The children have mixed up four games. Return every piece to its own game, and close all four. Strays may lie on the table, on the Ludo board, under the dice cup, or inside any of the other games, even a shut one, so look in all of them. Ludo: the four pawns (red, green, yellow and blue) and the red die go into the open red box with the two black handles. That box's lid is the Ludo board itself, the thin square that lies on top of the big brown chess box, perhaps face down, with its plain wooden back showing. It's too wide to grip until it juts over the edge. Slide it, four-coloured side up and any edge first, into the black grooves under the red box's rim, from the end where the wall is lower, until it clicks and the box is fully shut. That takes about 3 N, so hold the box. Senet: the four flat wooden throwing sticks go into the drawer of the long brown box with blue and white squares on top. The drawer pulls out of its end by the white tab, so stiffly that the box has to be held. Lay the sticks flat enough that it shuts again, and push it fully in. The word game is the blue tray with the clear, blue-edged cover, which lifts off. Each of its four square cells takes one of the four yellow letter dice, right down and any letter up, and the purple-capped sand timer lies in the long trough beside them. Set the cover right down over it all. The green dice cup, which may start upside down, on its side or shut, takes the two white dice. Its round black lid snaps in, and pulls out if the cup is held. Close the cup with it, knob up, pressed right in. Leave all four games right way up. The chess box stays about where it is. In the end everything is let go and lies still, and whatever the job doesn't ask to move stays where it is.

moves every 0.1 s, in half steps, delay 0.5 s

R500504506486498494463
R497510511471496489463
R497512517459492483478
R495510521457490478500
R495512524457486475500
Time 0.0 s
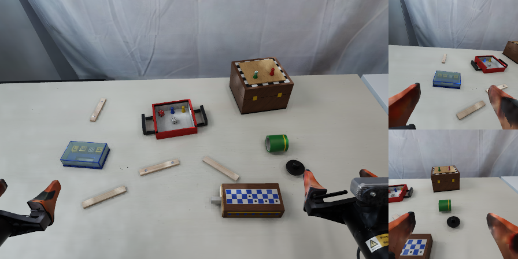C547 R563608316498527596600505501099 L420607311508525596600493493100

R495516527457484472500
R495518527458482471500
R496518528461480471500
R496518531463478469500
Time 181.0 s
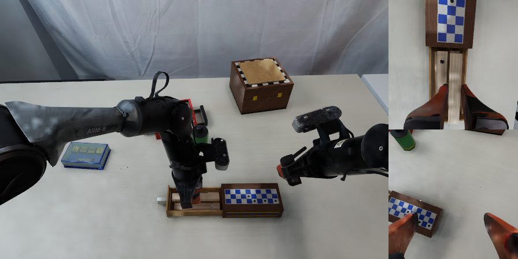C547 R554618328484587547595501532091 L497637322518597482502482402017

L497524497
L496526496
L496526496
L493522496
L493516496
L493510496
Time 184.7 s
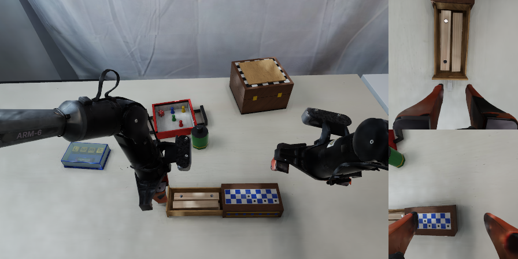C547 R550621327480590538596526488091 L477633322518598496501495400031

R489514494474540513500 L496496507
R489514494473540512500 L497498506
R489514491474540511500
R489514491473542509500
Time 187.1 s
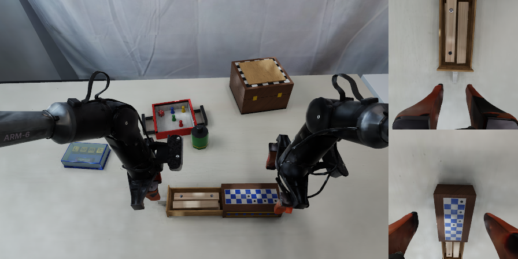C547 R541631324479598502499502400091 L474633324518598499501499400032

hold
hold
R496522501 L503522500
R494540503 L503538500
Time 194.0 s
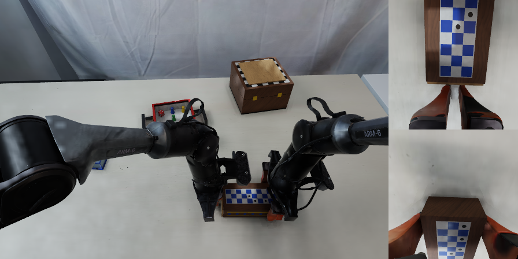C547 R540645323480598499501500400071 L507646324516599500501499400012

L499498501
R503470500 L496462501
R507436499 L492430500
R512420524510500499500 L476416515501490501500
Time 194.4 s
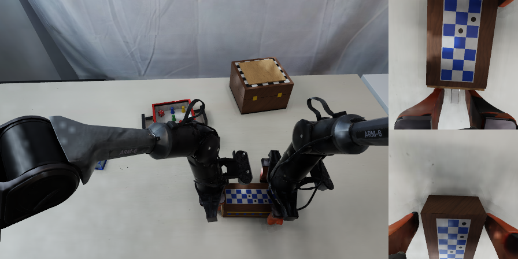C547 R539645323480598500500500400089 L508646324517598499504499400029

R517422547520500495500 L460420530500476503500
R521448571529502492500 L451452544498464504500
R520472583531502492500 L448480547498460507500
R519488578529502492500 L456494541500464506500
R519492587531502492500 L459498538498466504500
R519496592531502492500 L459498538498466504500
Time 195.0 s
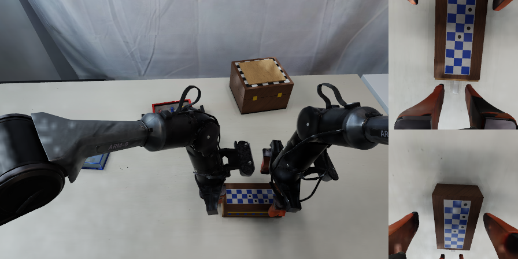C547 R539635326479598504501504400089 L508637325519598501505500400029

R519496592533502494500 L459498538500466503500
R519494595533502494510 L458498540500466503500
R517494597533500494510 L458498540500464503500
R519494598531500492505 L459498541501464504500
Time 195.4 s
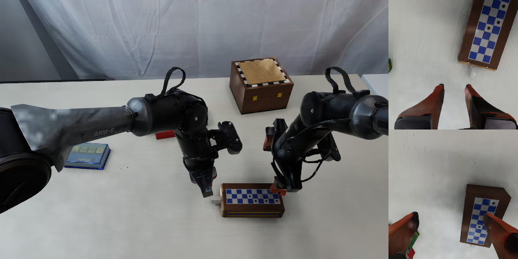C547 R541630337482597519500519402089 L502633332516599504524500403029

R517492600533500494500 L459498541503464503500
R517492600533500494500 L459500541501464501500
R517490600533500494500 L461500543501466501500
R517490600533498494500 L461500543503464500500
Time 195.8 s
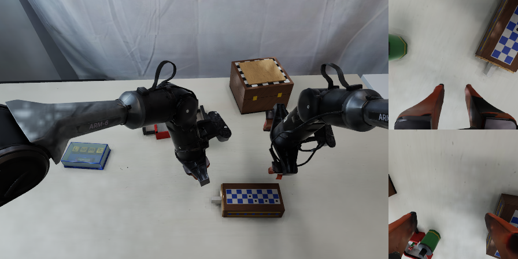C547 R543629351485592535500535406096 L496633338514599507541501409029

R517490600533498494500 L462502544503464500500
R517490597533498494500 L462504544503464500500
R517488597533498494500 L461504546503466500500
R516488598533496497500 L462502547503466500500
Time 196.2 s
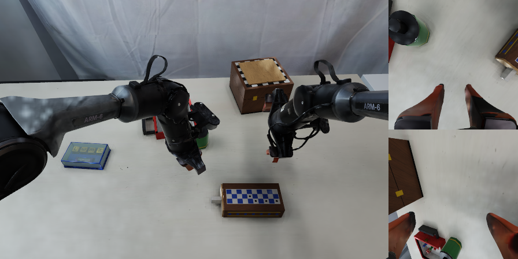C547 R544628366487586550501550414099 L491632343511599510558502418029

R516486598533496497500 L462502547504466502500
R516486598533494497500 L458502548506462500500
R516486598534494495500 L455502551504460499500
R513488581530494497500 L461502543504464499500
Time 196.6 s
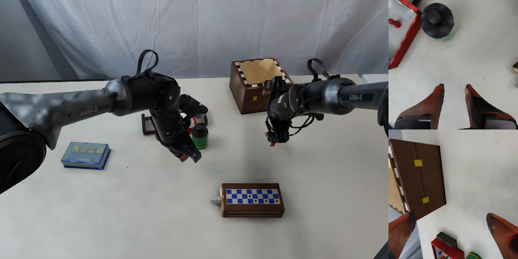C547 R546627381489577563503564423099 L486632349509599514572503430029

R509490550520496495500 L456502550506462497500
R506494524510496496500 L453502555506458497500
R505496511507498496500 L447502564509452497500
R504496510 L442502566509450497500
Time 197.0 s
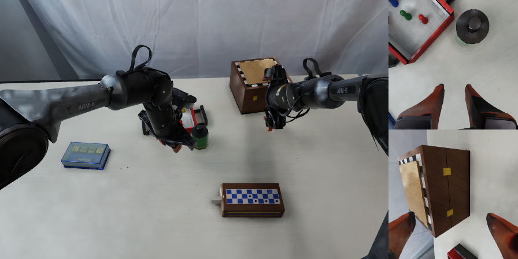C547 R548626396489566575503575434099 L480633356507598517584504445029

R505498509 L442502566510450496500
R504500507 L443502565509450495500
R505500506 L458502546507464496500
R504498504 L464502540507470496500
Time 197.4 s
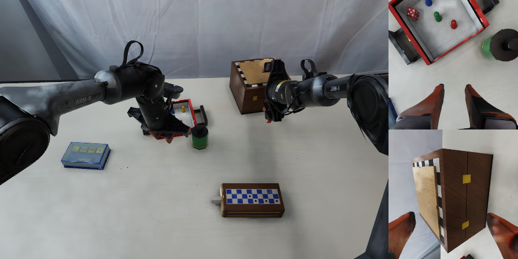C547 R549625403488559580505581441099 L474633363504598521593504464029

R503498503 L465500539507472496500
L466500540507472496500
L469500532506476497500
L472500526506480500500
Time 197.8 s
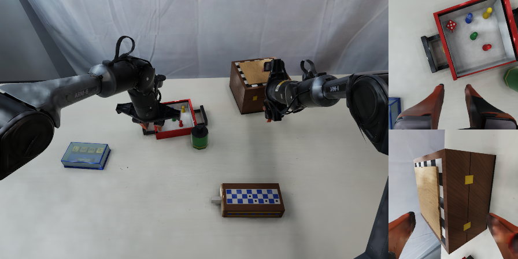C547 R549625403488558581506582443099 L466633373500596527600503491029

L475502523506484500500
L477502522504484499500
L478500521504486499500
L480500519504486499500
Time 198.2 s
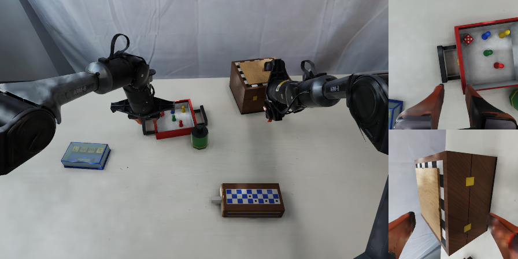C547 R549625404488557581507582443099 L462633378498596530600501505029

L480500519504486499500
L480500519504486499500
L483500516503490500500
L486500511
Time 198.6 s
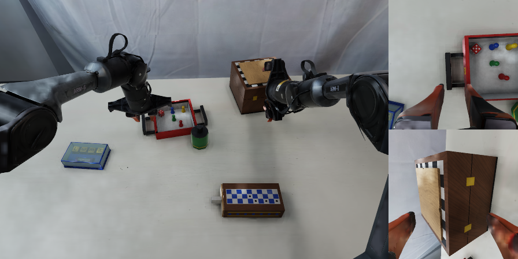C547 R549625404488557581507582443099 L460633381496595531599500514029

L490502507
L490502504
L490502504
L490502504
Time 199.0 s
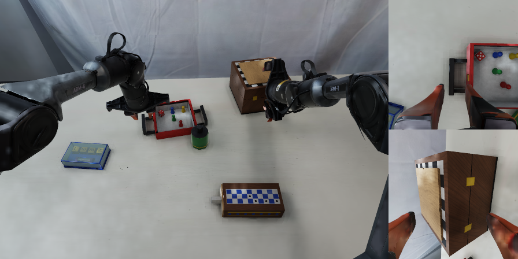C547 R549625404488557581506582443099 L458633383495594533598498520029

L491502503
L494500503
hold
hold
hold
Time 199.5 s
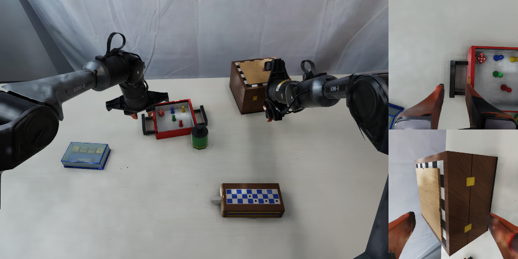C547 R549625404488557581506582443099 L458634384495594533598498521029

hold
R501510513
R502520526
R502522526
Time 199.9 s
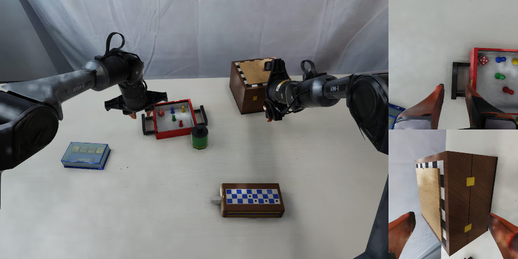C547 R549625404488557581506582443099 L457634385494594533598499522029

R502524520
R501520513
R501518510
R501516507
R501514504
R503514503
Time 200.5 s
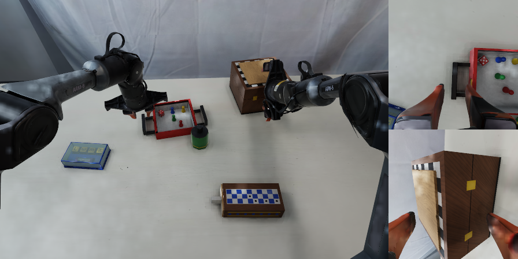C547 R550628407488557581506582443099 L457634385494594533598499522029

R501516501
R501512501
R501512499
R502512496
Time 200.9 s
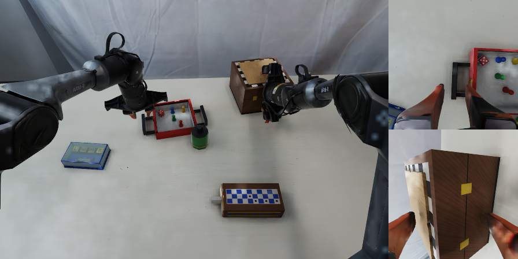C547 R550631409488557581506582443099 L457634385494594533598499522029

R502512496
R502512496
R502512496
R502510496
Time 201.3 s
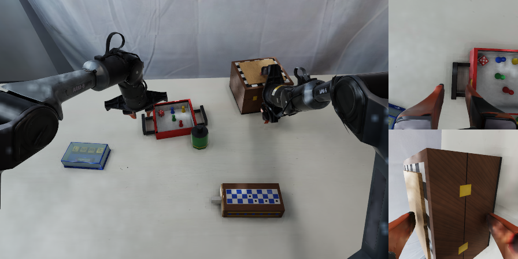C547 R549632409488556582506583444099 L457634385494594533598499522029

R502510496
R502510496
R502510496
R502508496
R502508496
R502508496
R502508496
R502508496
R502506496
R502506496
R502506496
R500506497
R500506497
R503506489
R503506480
R505506473
R507506466
R507506463
R507506463
R507506466
R505506468
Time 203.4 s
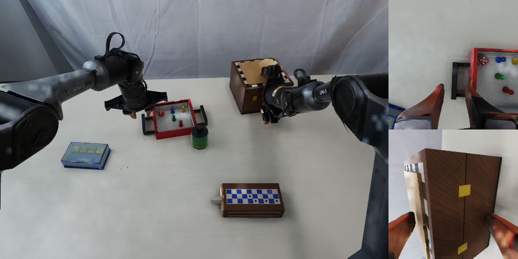C547 R550632409488555583506584445100 L457634385494594533598499522029

R504506472
R504506472
R504506472
R504506472
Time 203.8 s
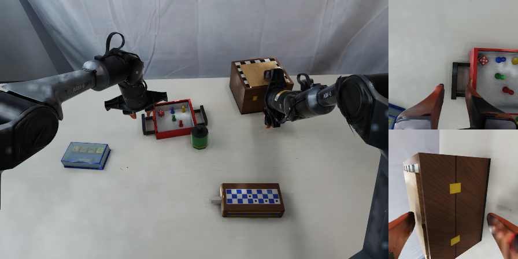C547 R550632405488555583506584446100 L457634385494594533598499522029

R503506477
R502506484
R502506487
R502506487
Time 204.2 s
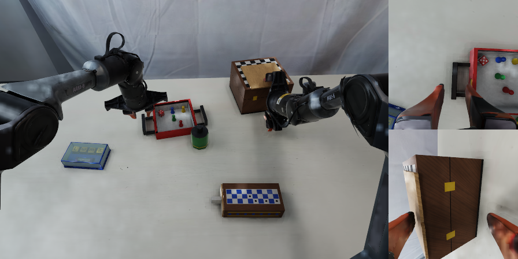C547 R551632402488555583506584446100 L457634385494594533598499522029

R502506487
R502506487
R502504490
R500504492
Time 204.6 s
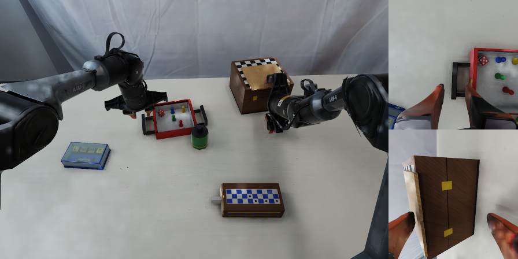C547 R551632400488555583506584446100 L457634385494594533598499522029

R500504494
R500504494
R499504496
R500504497
hold
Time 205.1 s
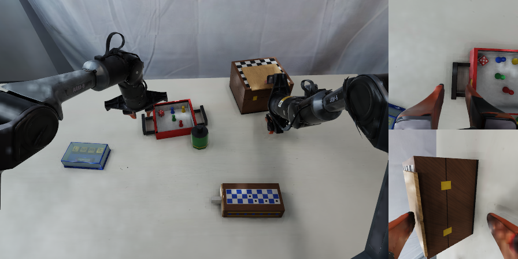C547 R551632399488555583506584446100 L457634385494594533598499522029

R500482497
R500460497
R502450496513498502500
R501440501530496502500
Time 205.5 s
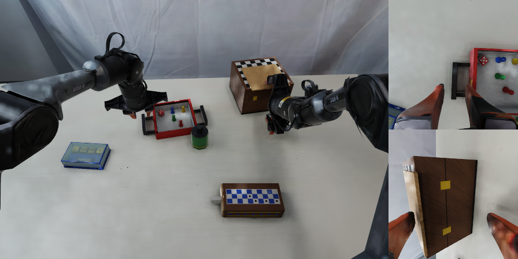C547 R552632399488555583506584445100 L457634385494594533598499522029

R500432508547492506500
R500424514556490507500
R497414520563490509500
R495406524568490510500
R494408522565490510500
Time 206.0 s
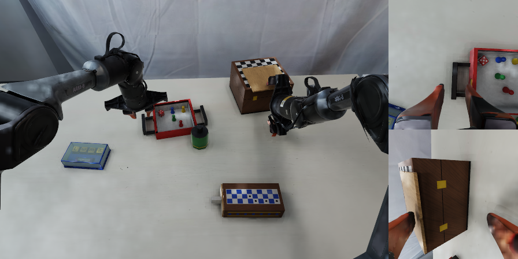C547 R552632395489559580507581442100 L457634385494594533598499522029

R495412518562490510500
R492422518548492507500
R491430520537494504500
R491438520527494502500
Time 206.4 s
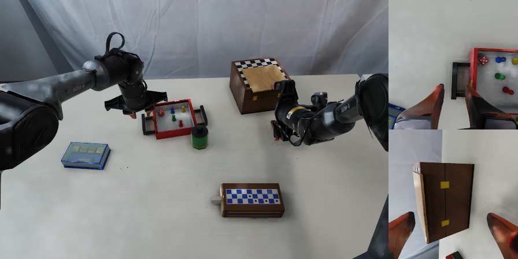C547 R554630393485544589506590456100 L457634385494594533598499522029

R490442518524494502500
R491444520524496502500
R491444520524496502500
R492448518521496502500
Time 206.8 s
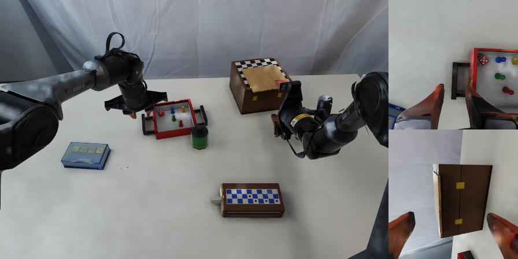C547 R555625393482526595503596474100 L457634385494594533598499522029

R493458515517498503500
R495472510510498502500
R498484504506500500500
R499492501
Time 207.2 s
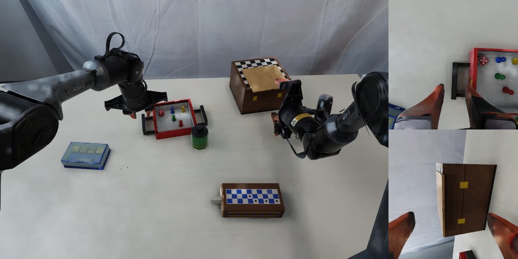C547 R555624393481524595504597477100 L457634385494594533598499522029

R499494501
R500494500
R500496500
hold
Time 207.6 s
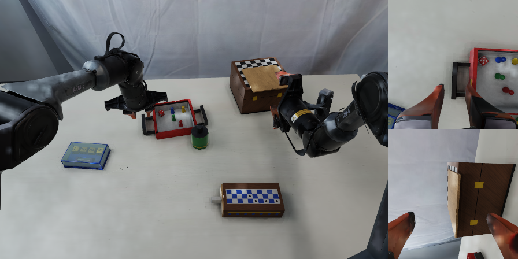C547 R554619395480517596503599484100 L457634385494594533598499522029

hold
hold
R497498517500498500490 L500522503
R496498531500496500490 L500540506
R496500537500494500495 L500548508
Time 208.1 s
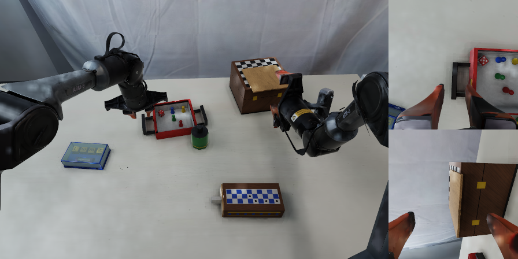C547 R554618395480516597503599484100 L457634385494594533598499522029

R498516527494494500500 L498544507
R501526518492498500500 L498536507
R502528514490500501500 L498530507
R504526513491500503500 L498526507
R503526511491500503500 L498524504
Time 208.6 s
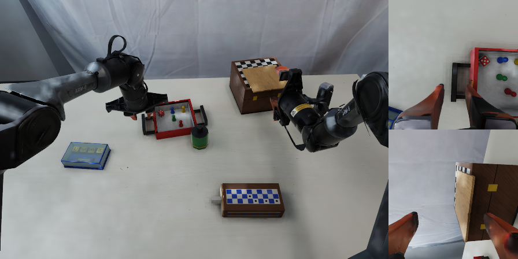C547 R553615398479512597504599489091 L457637385494594533598499522029

R501526510493500501500 L498524504
R501526510492500500500 L498522504
R500524511492500500500 L497522503
R500524508492500500500 L499518501
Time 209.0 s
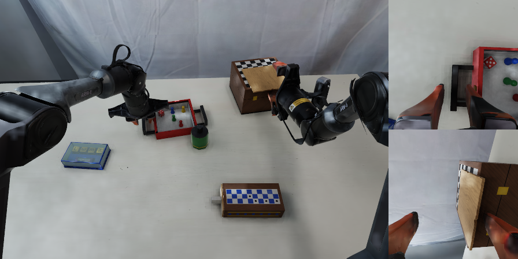C547 R552614402477512597504599489090 L457642386494594533598499522029

R500526503492500500500 L500512500
R499526499493500501500 L500508500
R499526499493500501500 L500506500
R499526499493500501500 L500506500
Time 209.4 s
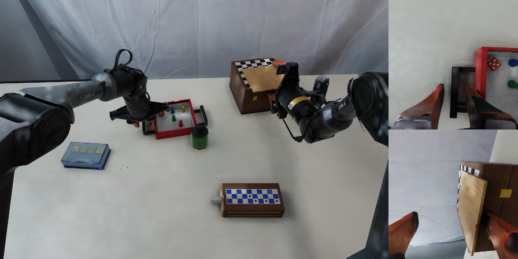C547 R552614404477511597504599489090 L456645387494594533598499522029

R500524500493500501500 L500506500
R500520500493500501500
R500512500
R500506500
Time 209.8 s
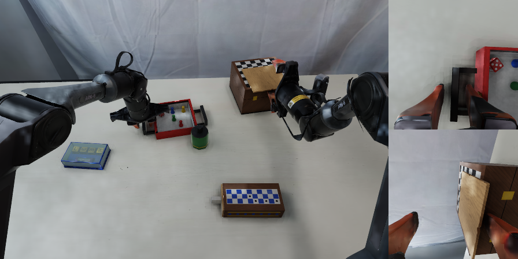C547 R553614405477512597504599489090 L456646387494594533598499522029

hold
hold
hold
R499500499500500500460 L500500500500500500471
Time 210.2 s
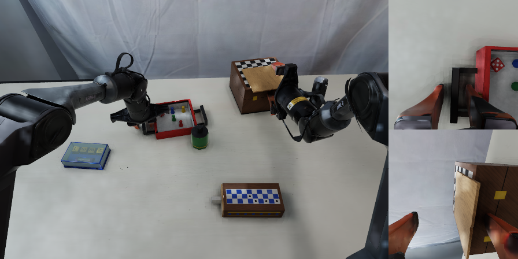C547 R553617405477514596504599486090 L456647387494594533598499522029

R499500499500500500460 L499500499500500500470
R500500500500500500460 L499500499500500500485
R500500500500500500460 L500498500500500500491
R500500500500500500460 L500498500500500500491
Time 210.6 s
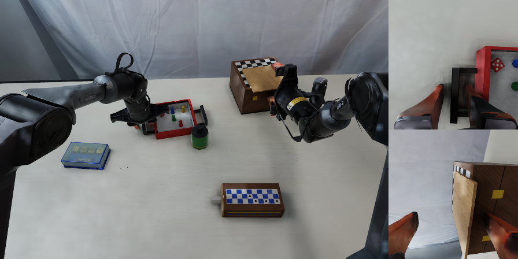C547 R553617405477515596503599485090 L456647387494594533598499522029

R500500500500500500475 L500498500500500500491
R500500500500500500495
hold
hold
